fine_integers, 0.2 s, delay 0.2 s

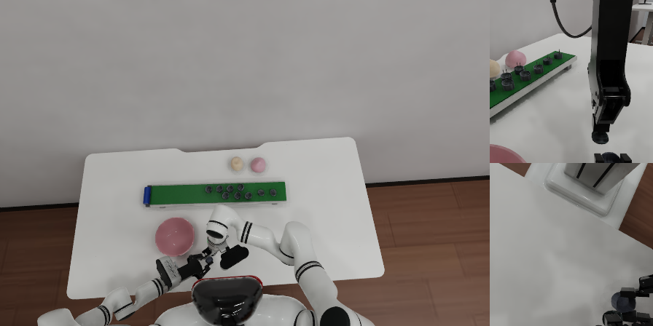R 248 68 85, -8 14 -99, -48 86 16, 1. L 221 96 59, 40 -75 -53, -88 -48 0, 23. Camera 65 -43 1296, 40 -2 -92, -8 -100 -1
24788,6818,8518,7707,-29939,-2444,78,22121,9645,5932,20470,-12157,11346,2302

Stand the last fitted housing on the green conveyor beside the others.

24782,6793,8463,7726,-29940,-2364,0,22237,9828,5932,20511,-12160,11361,1743
